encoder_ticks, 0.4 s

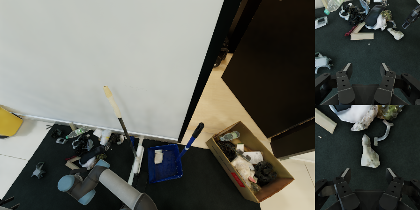R joints -109 -38 50 -112 -88 52, 148 604 131, 2 16 -99, 33 -93 -14, 66. L joints -89 -62 67 -82 -121 115, -17 890 296, 52 -19 -83, -35 -94 0, 55. Camera 214 42 1198, 54 12 -83, 18 -98 -3
804,1620,2622,777,1042,2634,66,1033,1346,2809,1120,671,3355,55

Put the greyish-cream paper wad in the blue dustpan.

802,1733,2501,842,1029,2651,66,1033,1346,2809,1120,671,3355,55
